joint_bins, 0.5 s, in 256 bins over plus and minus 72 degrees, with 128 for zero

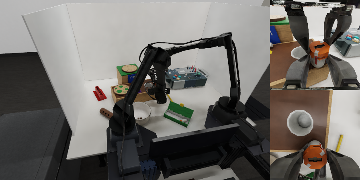R joints 39 26 -2 -3 65 30, 361 -6 139, 3 -1 -100, 19 -98 1, 44. L joints -61 36 40 -51 -72 8, 346 -6 111, 96 -20 -17, -20 -98 2, 37. Camera -402 323 664, 79 -17 -59, -21 -98 0

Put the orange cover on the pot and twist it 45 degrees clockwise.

128 129 127 128 129 202 0 128 128 128 128 128 128 0
